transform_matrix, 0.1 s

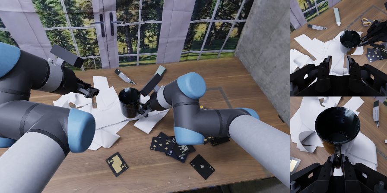R 587 -67 172, 39 41 -82, 73 -68 0, 13. L 579 113 327, 41 -41 -81, -70 -71 0, 32. Camera 163 -4 775, 62 -10 -78, -15 -99 0
right matrix: 0.558 0.732 0.391 0.587 0.603 -0.681 0.415 -0.067 0.570 0.005 -0.822 0.172; gripper: 0.013
left matrix: 0.578 -0.703 0.413 0.579 -0.572 -0.711 -0.409 0.113 0.582 0.000 -0.813 0.327; gripper: 0.032

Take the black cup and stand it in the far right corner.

right matrix: 0.560 0.729 0.394 0.589 0.601 -0.684 0.413 -0.069 0.571 0.006 -0.821 0.172; gripper: 0.000
left matrix: 0.582 -0.704 0.408 0.578 -0.574 -0.711 -0.407 0.115 0.577 0.002 -0.817 0.324
